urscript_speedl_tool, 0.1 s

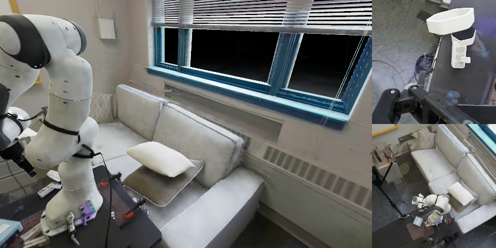R -686 591 643, 11 98 18, 85 0 -53, 86. Camera 1058, 2 44 90, 100 -5 0

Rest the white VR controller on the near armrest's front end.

speedl(in_tool([0.002, 0.012, 0.029, 0.00, 0.00, 0.00]), a=5)
rq_move(4)
